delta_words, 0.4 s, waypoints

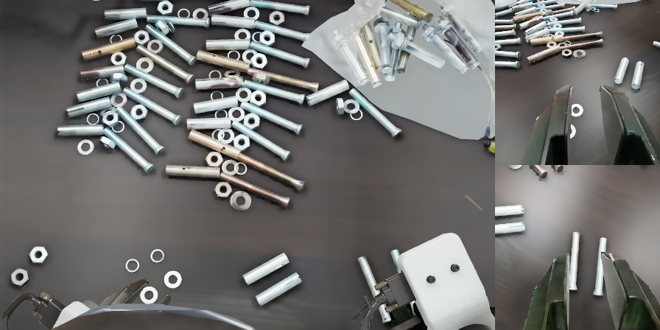R 138 686 112, -29 74 60, 91 2 41, 22. L -84 678 99, 57 36 73, 79 0 -62, 19. Camera 759, 0 95 31, 100 0 0

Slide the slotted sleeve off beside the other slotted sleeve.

R right 1 away 1 tipaway 0 open 1 L left 20 up 11 away 2 tipaway 1 ccw 5 tipright 1 close 1
